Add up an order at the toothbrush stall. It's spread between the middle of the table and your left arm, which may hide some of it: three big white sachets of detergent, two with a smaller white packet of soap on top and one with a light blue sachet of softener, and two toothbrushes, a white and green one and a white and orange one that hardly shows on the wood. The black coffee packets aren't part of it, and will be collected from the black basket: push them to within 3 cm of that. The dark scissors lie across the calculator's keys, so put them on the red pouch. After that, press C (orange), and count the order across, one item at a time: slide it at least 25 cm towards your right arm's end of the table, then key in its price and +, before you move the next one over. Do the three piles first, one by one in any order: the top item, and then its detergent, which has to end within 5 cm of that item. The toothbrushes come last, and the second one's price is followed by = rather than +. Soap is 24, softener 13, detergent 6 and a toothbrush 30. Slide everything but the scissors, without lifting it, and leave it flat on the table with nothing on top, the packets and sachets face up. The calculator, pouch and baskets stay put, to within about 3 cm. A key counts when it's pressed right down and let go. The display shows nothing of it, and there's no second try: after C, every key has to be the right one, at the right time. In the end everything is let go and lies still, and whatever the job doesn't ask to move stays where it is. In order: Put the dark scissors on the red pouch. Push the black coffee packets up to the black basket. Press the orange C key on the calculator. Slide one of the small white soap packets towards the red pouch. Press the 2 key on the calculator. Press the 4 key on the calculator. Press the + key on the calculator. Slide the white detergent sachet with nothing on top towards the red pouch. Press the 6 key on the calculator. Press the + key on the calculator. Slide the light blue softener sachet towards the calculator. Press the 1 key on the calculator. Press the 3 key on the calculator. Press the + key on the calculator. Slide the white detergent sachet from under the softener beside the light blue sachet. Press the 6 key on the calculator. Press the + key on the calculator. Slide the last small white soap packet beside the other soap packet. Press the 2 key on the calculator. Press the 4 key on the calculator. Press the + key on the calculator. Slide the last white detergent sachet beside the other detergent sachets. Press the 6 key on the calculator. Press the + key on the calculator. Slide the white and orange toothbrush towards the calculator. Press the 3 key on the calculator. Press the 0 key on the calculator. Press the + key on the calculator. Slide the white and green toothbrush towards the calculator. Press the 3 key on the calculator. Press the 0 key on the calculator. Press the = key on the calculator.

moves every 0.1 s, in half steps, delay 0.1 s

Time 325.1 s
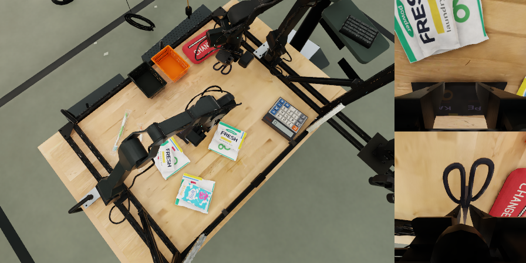C576 R534701385504600502425502566016 L508709303498600499434498425044

R418500614504522498490 L496546504
R418500617504522498490 L496548504
R424522604503520497490 L496538502
R433546591503516497490 L499524501
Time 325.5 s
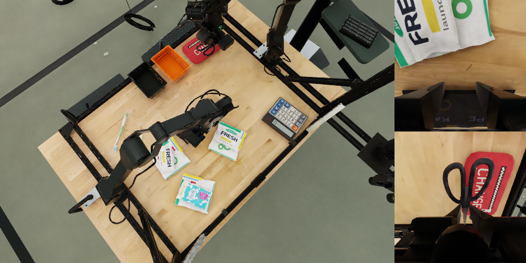C576 R516703410507600504437501577016 L507718304499600499434498425044

R460558550503508497490 L500516500
R481554524 L500514500
R494542503 L500516500
R499530501 L500514500
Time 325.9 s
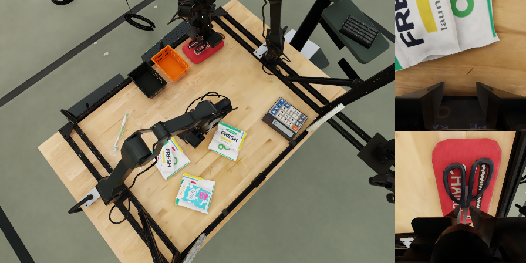C576 R511713417508600505440501580016 L507721304499600499434498425044

R500514500 L500508500
R500504500
L497504500
L499504499
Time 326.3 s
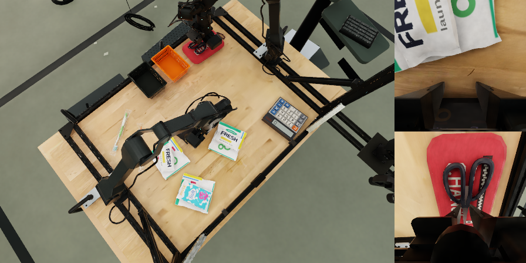C576 R511715417508599505440501580016 L507722304499600499434498425043

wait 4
R500500500500500500520 L496494504
R500500500499500501520 L492488506
R500482497499502501516 L481490515500502500500
R503464494 L476494524501504499500
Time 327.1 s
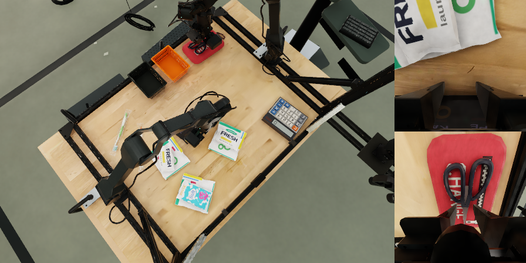C576 R511714417508600505440501580033 L506721305498600498434498425043

R520436472499506501467 L462498533500514500500
R539420454499510504467 L454498542500522500500
R563446422499512504479 L442498558501524499500
R579478401497512503500 L435498568501522499500
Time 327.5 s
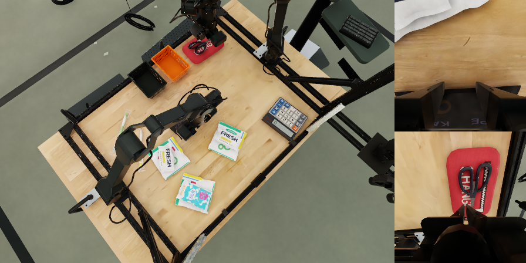C576 R518701408507600504444500583000 L496721313499600498425498434043

R584498387497510503500 L438498577501516499500
R584500387497512503500 L443496583500510500500
R582502386497512503500 L446496586500498500500
R583500389497512503500 L449496586500492500500
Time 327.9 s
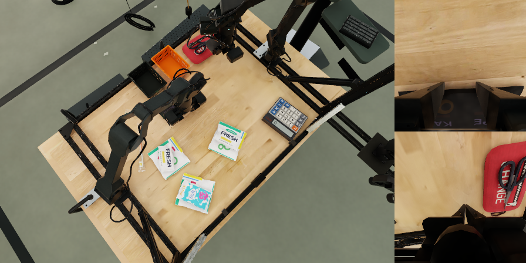C576 R533701388505600502450500586000 L486720327500600498420499440043

R587500390499510504500 L461496567501488501500
R591502394499512504500 L474496549503490500500
R596502398497512503500 L498484511
R600500402497512503500 L512470487
